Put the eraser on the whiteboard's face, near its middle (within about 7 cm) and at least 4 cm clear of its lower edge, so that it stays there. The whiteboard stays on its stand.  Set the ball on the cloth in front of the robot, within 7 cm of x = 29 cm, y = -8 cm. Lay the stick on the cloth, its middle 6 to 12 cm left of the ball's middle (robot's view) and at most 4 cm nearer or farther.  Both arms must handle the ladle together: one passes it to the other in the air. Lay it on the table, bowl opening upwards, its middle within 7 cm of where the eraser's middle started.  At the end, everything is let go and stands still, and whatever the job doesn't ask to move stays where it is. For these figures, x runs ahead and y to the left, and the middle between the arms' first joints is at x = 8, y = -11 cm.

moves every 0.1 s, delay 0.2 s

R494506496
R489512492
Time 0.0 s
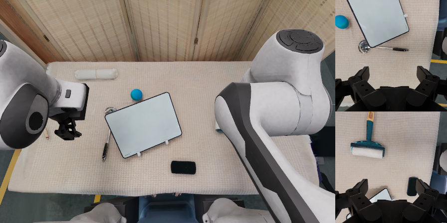C568 R555642302501600498503498400085e559557184 L430639298499600501503501400085e434558178

R477524484500501497500
R471531479501501495500
R464538475501501492500
R464539474501502492500
R464540474501502492500
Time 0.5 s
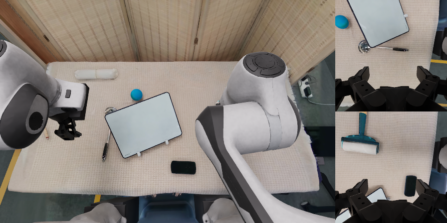C568 R544654293508600498502498400085e559558182 L430639298499600501503501400085e434558178

R464539475501502492500
R465541475501502492500
R464541476501502492500
R465542476501502492500
R466543476500502491500
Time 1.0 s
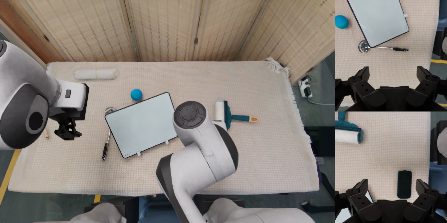C568 R526675280523597499499499400085e556557187 L430639298499600501503501400085e434558178

R469542478500502493500
R473540482501502494500
R485531489501501497500
R492524493
R498511500
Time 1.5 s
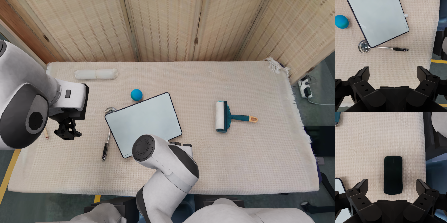C568 R512695268534594499496500400085e547552204 L430639298499600501503501400085e434558178

R500504501
R499499501
R499499500
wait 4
R503508500
R505515500
R509528501
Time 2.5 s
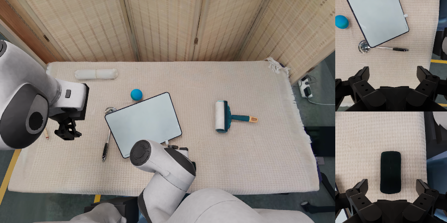C568 R511698268534594499496500400085e544551215 L430639298499600501503501400085e434558178

R510534502
R509531501
R507524500
R504514502
R502511501
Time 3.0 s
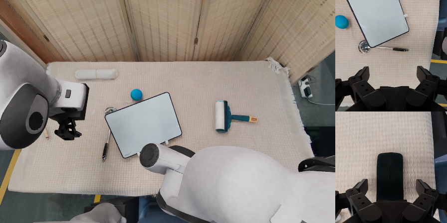C568 R516712268534594498496499400085e543552235 L430639298499600501503501400085e434558178

R502509500500500500460
R501508500500500500460
R500504500500500500460
R499501500500500500460
R500500500500500500460
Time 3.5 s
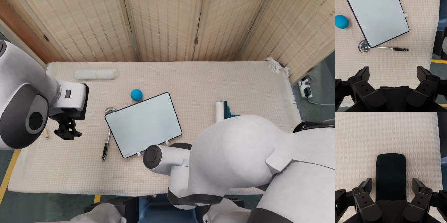C568 R517716268534594499496500400062e545554245 L430639298499600501503501400085e434558178

R500500499500500500460
R500501499499500500460
R500501499499500500460
R499494500
R498487500
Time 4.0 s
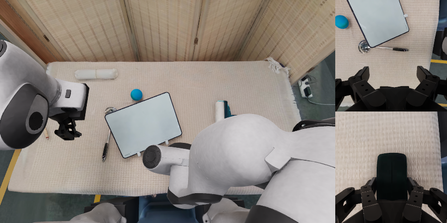C568 R517716268534594499496500400053e545554242 L430639298499600501503501400085e434558178

R496475500
R496468499
R495472498
R496479498
R499493498
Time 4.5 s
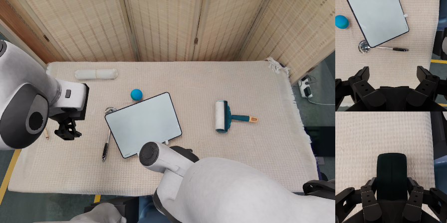C568 R515704269535594500496501400053e542551224 L430639298499600501503501400085e434558178

R501498502
hold
hold
hold
R495493505501500501490
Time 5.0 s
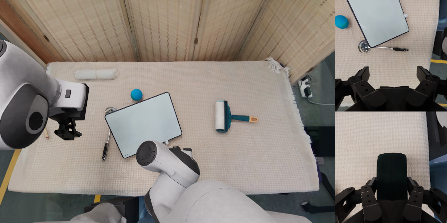C568 R515702268534594498496500400053e542551213 L430639298499600501503501400085e434558178

R489486509503500501490
R476477521510497503490
R468474528515495505490
R462476535519495507490
R463480538520495506490
R461483542521494506490
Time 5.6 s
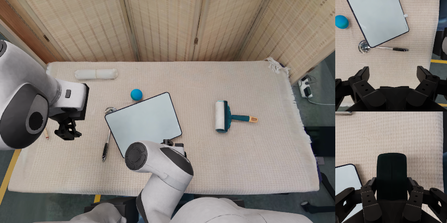C568 R502692280526595518501519402053e540552206 L430639298499600501503501400085e434558178

R461485543521495506490
R463490542521495506490
R465495540520495504490
R474503532513497503490
R480507525507499501490
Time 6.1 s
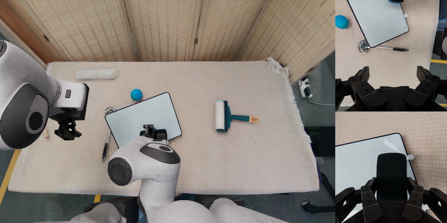C568 R482685301513583554506553416053e529557203 L430639298499600501503501400085e434558178

R489510516
R494511512
R498511506
R498508504
R498503503
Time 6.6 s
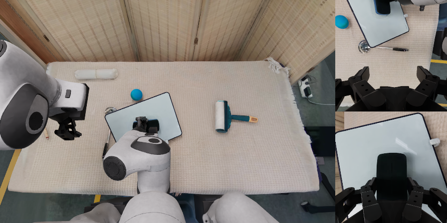C568 R476689309512580558506558419053e515563204 L430639298499600501503501400085e434558178

hold
hold
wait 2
R500502501
R499504502
R499504503
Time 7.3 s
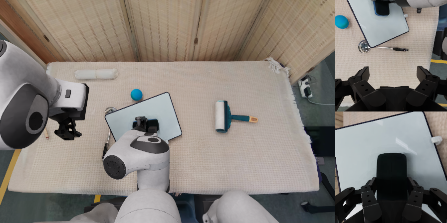C568 R476690310512580559506558419053e513565205 L430639298499600501503501400085e434558178

R499503503
R499502502
R499502502
R499502502
R500500500
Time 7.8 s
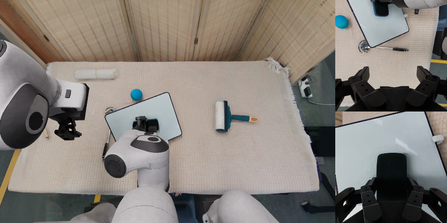C568 R475691311512580559506558419053e511566205 L430639298499600501503501400085e434558178

R500500500
hold
hold
R500500500500500500528 L504504508
R500499500500500500528 L508508515
R500499499500500500528 L516516530499496501500
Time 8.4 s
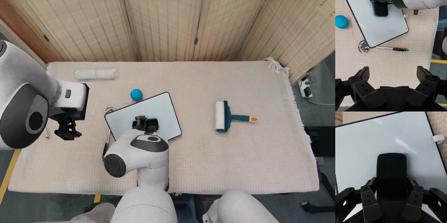C568 R475691311511580559506558419053e511566205 L430640298499600502502502400085e434557182

R500499499500500500520 L521521540498493502500
R499491494500500500511 L524525547497491504500
R499484488 L525527548497489505500
R505474487498499499500 L523528547497488505500
R514470491496498498500 L522529546498488505500
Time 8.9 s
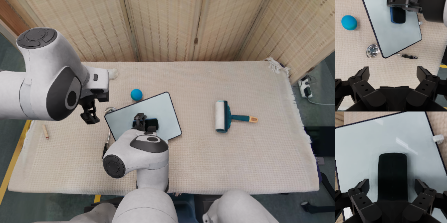C568 R474688309511580559506559419080e516563205 L440651317494600497515498401085e435551205

R530466503491492497500 L521531545498489505500
R541466509486487495500 L521531545498489506500
R550466511483483494500e565479508 L522532544498489506500
R555463510480481493500e562486497 L521534545498489506500
R560461505478478494500e561492487 L521536542498489506500
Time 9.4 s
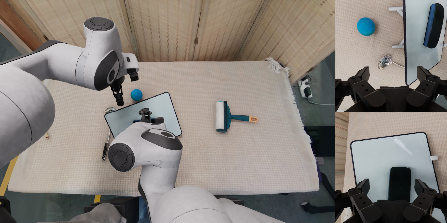C568 R486674311510586550519548414080e536554204 L452668339487599492536497407085e438554238

R565460503476476495500e558496483 L520536541498488507500
R566458497476474497500e555500478 L517536537499490506500
R564458491475473499500e550503477 L515536535499493505500
R561456484476474501500e545507475 L508529523500496503500
R558456480478475502500e537508477 L503522513
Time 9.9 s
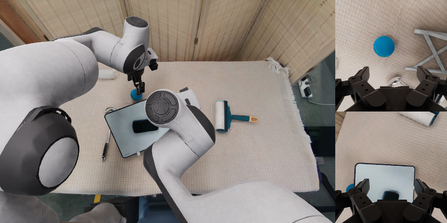C568 R511658312507596527548520415080e555552199 L462688358480597486553499415085e441567265

R550460476483479502500e529510476 L500508504
R540467476487485502500 L499501502
R525480480493492500500
R520484485497497500500
R510492493
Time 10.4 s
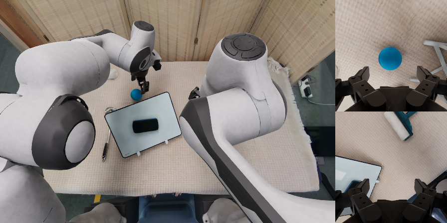C568 R534640301500600499573500432080e569556189 L463694361478597486554500416085e442573272

R505499497
R502503502
R501502502
R502500501
R502499501
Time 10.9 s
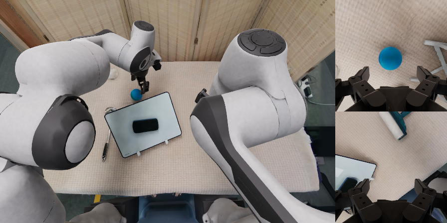C568 R536639299500600499574500433080e570558185 L463694361478597486554500416085e442573272

hold
hold
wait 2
L498509500
L496518500
L493531499
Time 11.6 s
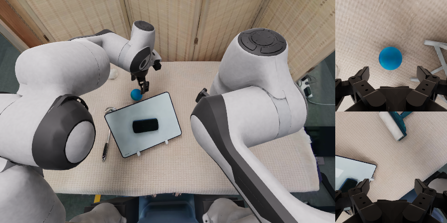C568 R537638300500600500574500433080e570558185 L462694361478597486554500416085e442574272

L493536498
L495525498
L497518498
L496516498
L496518498
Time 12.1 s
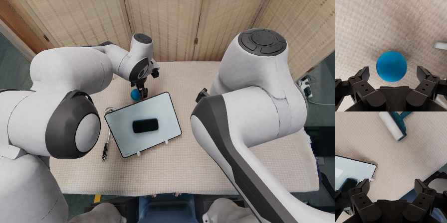C568 R537638300500600500574500433080e570558185 L459707360478596486554500416085e442578276

L497518499
L499509500500500500460
L499506500500500500460
L500504500500500500460
L500503500500500499460
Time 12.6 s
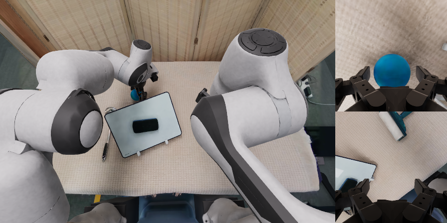C568 R537638300500600500574500433080e570558185 L458713359478596485554500416072e442580278

L501501501501500499460
L501501500500500499460
L500501500500500500460
L500501499500500500460
L501494500
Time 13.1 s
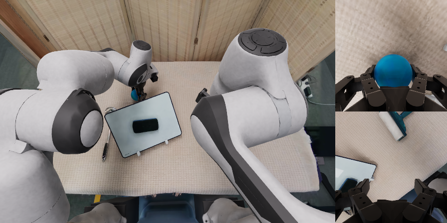C568 R537638300500600500574500433080e570558185 L458714359478597486554500416058e442580278

L502487500
L503474501
L504467501
L504472501
L503481501
L502493501
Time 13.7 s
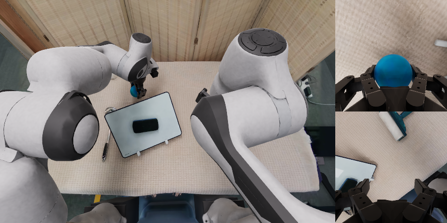C568 R537638300500600500574500433080e570558185 L459702360478597486554500416058e442576275

L501498500
hold
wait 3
L502489499
L502479498
L503459490500499500490
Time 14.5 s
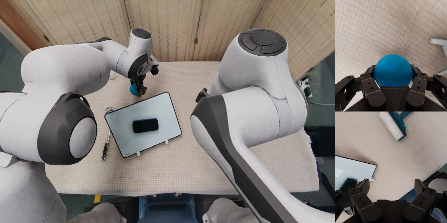C568 R537638300500600500574500433080e570558185 L460700360478597486554500416058e442573271

L504449483500498500490
L506445472500496500490
L508448466500496500490
L509456458499495500490
L510461453500495500490
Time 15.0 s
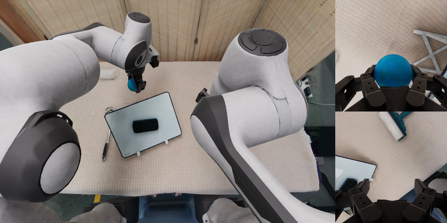C568 R537638300500600500574500433080e570558185 L462675351479597485557500418058e441562256

L511470447500495500490
L513477443501495500490
L514486439500495500490
L514491439500495500490
L514498438500495500490
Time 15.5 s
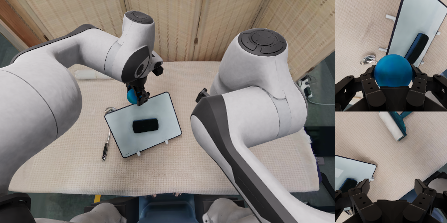C568 R537638300500600500574500433080e570558185 L469659323480597483565500424058e440552231

L514503439501495500490
L515512440501495499490
L515517442501495499490
L514527446500495500490
L513532449500495500490
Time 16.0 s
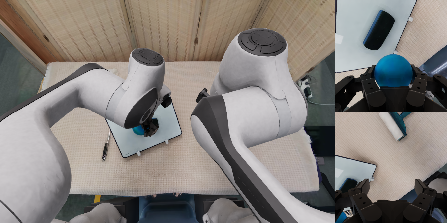C568 R537638300500600500574500433080e570558185 L476662292482597481571499430058e438550208

L513542456501495500490
L511548462501495500490
L509554470501496500490
L509558475500496499490
L506558483500496499490
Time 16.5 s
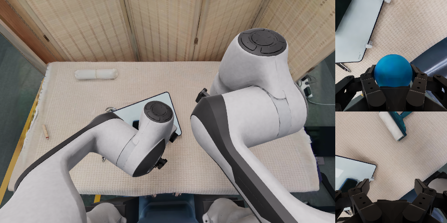C568 R537638300500600500574500433080e570558185 L482683269483596480577500436058e439551205

L504555487500497500490
L502542494
L501532498
L500520500
L499516500
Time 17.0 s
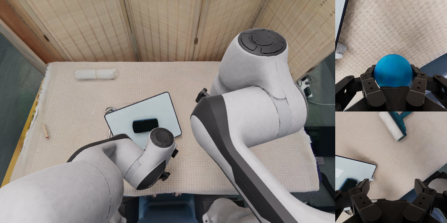C568 R537638300500600500574500433080e570558185 L483708262484596478579499439058e447551226

L499511500
L499509501
L500505501
L501502501
L501500501501500500527
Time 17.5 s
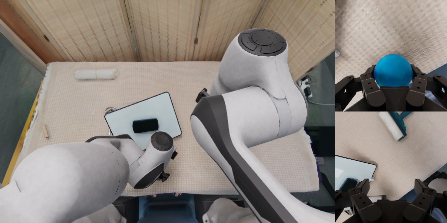C568 R537638300500600500574500433080e570558185 L483713262484596479579500439058e449553234

L501500501501500500527
L500500501500500500527
L500500500500500500521
L500500500500500500511
hold
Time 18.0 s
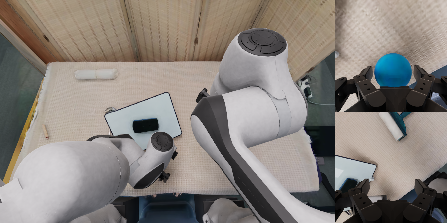C568 R537638300500600500574500433080e570558185 L483713262484597479579500439083e449553235

hold
hold
L502489502
L503479505
L503465508
L502460508
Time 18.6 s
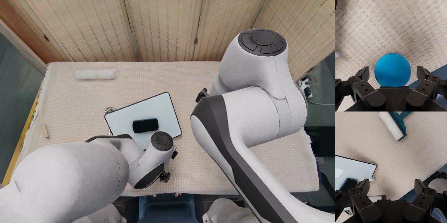C568 R537638300500600500574500433080e570558185 L483710263484597480579500439085e447552229

L484462512499497499461
L466466517499494499461
L447474521499490498464
L445479520499488498474
L445483519499487498483
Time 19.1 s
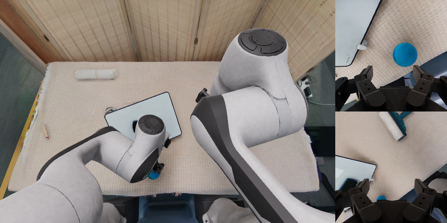C568 R537638300500600500574500433080e570558185 L472692271487597478585499447062e441550209

L444485520499486499494
L442488521498485499500
L442490520498485499500
L443492521497486499500
L443494521497486499500
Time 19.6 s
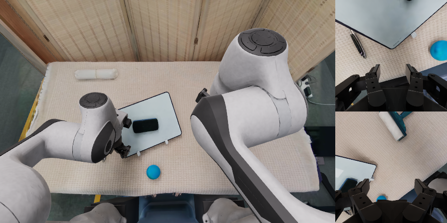C568 R537638300500600500574500433080e570558185 L442685281497597474596496472046e437550205

L443496522497486499500
L442497523497486499500
L443499522496486500500
L443501523496485500500
L443503523495485500500
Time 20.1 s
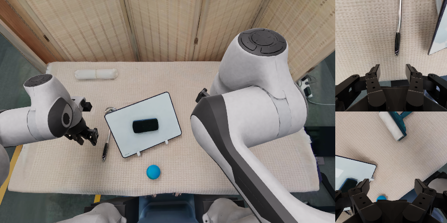C568 R537638300500600500574500433080e570558185 L412683292506595470600494499046e432550219

L442503522495486499500
L443504523495486500500
L444505524495486500500
L445508523495486500500
L444509524494485499500
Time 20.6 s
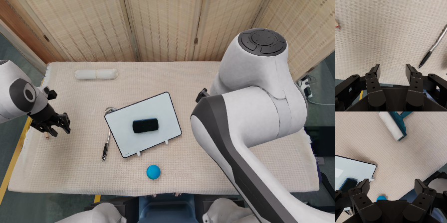C568 R537638300500600500574500433080e570558185 L382685303514593466596496527046e420556241

L443512523494486499500
L444513523494487499500
L448517522496490500500
L452518520497494500500
L467519512499497500500
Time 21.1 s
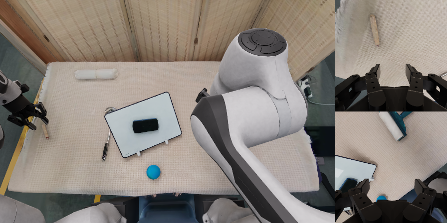C568 R537638300500600500574500433080e570558185 L353692314522590462587500550046e406569259

L481518505
L496510501
L499503502
L500499502
hold
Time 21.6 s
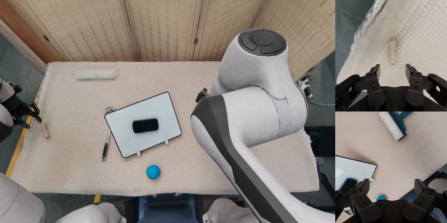C568 R537638300500600500574500433080e570558185 L343699317523589461585500552046e399579267

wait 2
L501507500500501499500
L501515500
L503525499500503500500
L503530498500505500500
L504525495500504501500
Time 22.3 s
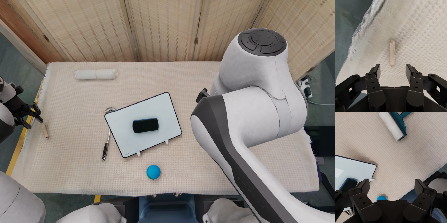C568 R537638300500600500574500433080e570558185 L344704316523589461587499550046e398580268

L503518494
L502511494
L502508495
L501507497500501500460
L500506498500501500460
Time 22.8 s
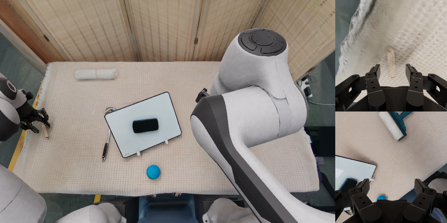C568 R537638300500600500574500433080e570558185 L346713314522589460588500547046e398583270

L500504499500501500460
L500502500500500501466
L500500500500500501476
L500500500500500500486
L500500500500500500487
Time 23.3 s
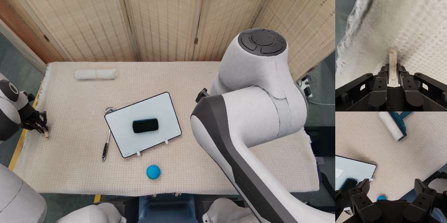C568 R537638300500600500574500433080e570558185 L346714313522589460588500547013e398583270

L500500500500500500487
L499494501500500500487
L498487503
L497475505
L496467506
L497472505
L498480503
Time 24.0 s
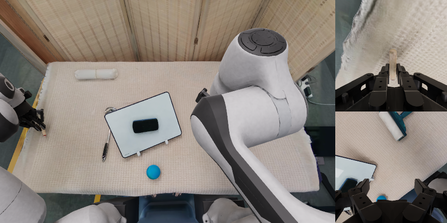C568 R537638300500600500574500433080e570558185 L345706315522589460588499547013e398581269

L499494501
hold
hold
hold
L509496497
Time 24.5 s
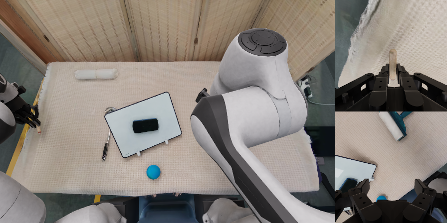C568 R537638300500600500574500433080e570558185 L344701316522589460588499547013e401577267

L518493493
L538491484
L549493477
L558498472501499501490
L558500473
L558501473501498501490
